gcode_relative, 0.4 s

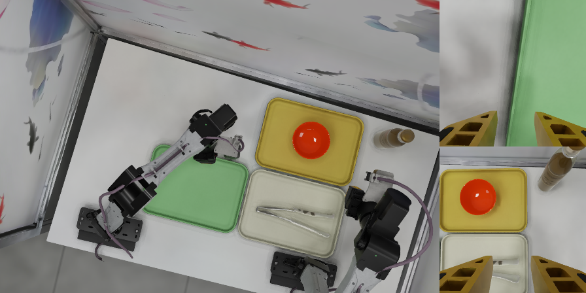R 269 -354 319, 47 1 -88, -2 -100 -2, 31. L 290 57 71, -23 -10 -97, -97 -11 24, 31. Camera 255 1 1543, 4 2 -100, 22 -98 -1

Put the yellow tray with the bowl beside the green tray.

T1 G91 G1 X0.0 Y0.0 Z0.0 A0.0 B0.0 C0.0 S31.5
T2 G91 G1 X26.1 Y-40.2 Z3.6 A-2.9 B0.9 C27.8 S31.3
